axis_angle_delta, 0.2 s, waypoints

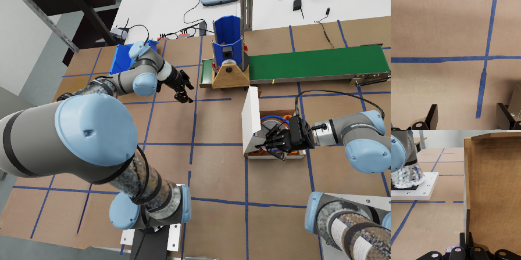R 255 -50 150, -3 90 -43, 100 4 0, 4. L 512 237 117, 1 -37 -93, 100 3 0, 70. Camera -2 2 859, 40 24 -89, 9 -97 -22

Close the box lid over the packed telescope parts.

right position: -0.1 -1.0 -0.5; rotation: 1.00 0.01 -0.02 5.0; gripper: 0.0
left position: 0.0 0.0 0.0; gripper: 7.0
